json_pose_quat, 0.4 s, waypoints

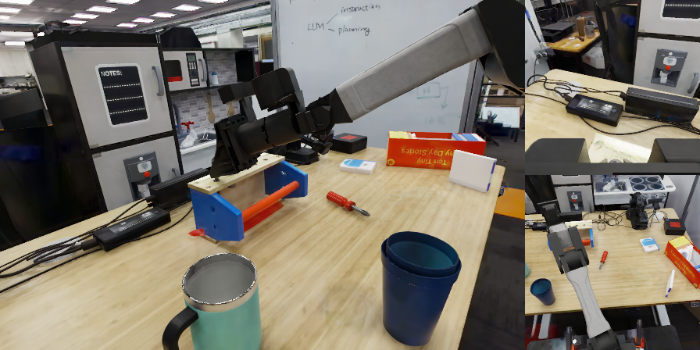R 665 231 141, 89 30 -33, 32 -95 -2, 16. Camera 238 587 342, 61 -71 -36, -77 -64 -5
{"arm": {"position": [0.665, 0.231, 0.141], "rotation": [0.101, -0.805, -0.124, -0.571], "gripper": 0.016}}

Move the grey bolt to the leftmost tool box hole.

{"arm": {"position": [0.664, 0.230, 0.134], "rotation": [0.101, -0.812, -0.125, -0.561], "gripper": 0.035}}
